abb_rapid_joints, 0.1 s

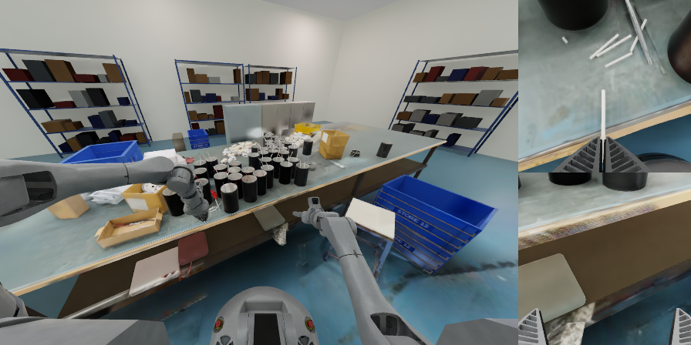R joints -68 0 1 -102 -1 -53 -1, 512 -243 -2, 77 -3 -64, -3 -100 1, 118. L joints -11 66 101 -98 -134 35 51, 418 313 52, 30 4 -95, 13 -99 0, 2. Base. Camera -114 23 640, 87 0 -50, 0 -100 0
T_ROB_R: MoveAbsJ [-68.4,0.4,0.7,-102.2,-0.5,-53.4,-1.1], vmax, fine, tool0;
T_ROB_R: g_MoveTo 118.5;
T_ROB_L: MoveAbsJ [-10.8,65.8,100.9,-98.4,-134.3,35.3,50.6], vmax, fine, tool0;
T_ROB_L: g_MoveTo 1.6;
Set_base [0.0,0.0,0.0];

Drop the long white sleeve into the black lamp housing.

T_ROB_L: MoveAbsJ [-12.9,65.4,100.1,-98.9,-137.4,36.5,53.5], vmax, fine, tool0;
T_ROB_L: g_MoveTo 0.0;
Set_base [-0.2,0.1,0.0];
